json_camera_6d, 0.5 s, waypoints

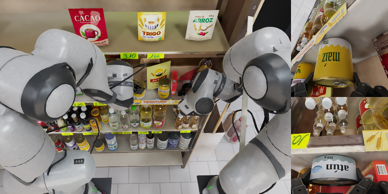R 234 -34 1097, 4 -19 98, -100 -4 3, 82. L -38 -58 1050, 48 7 88, -70 -57 43, 73. Camera 872, 0 -61 -80
{"right": {"position": [0.234, -0.034, 1.097], "rotation": [-0.034, 0.980, 0.195, -0.999, -0.040, 0.030], "gripper": 0.082}, "left": {"position": [-0.038, -0.058, 1.050], "rotation": [-0.524, 0.821, 0.226, -0.704, -0.567, 0.428], "gripper": 0.073}}

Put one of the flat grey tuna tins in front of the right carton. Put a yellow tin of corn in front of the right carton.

{"right": {"position": [0.235, -0.031, 1.097], "rotation": [-0.032, 0.983, 0.183, -0.999, -0.038, 0.029], "gripper": 0.046}, "left": {"position": [-0.039, -0.059, 1.052], "rotation": [-0.523, 0.823, 0.221, -0.707, -0.564, 0.426], "gripper": 0.038}}
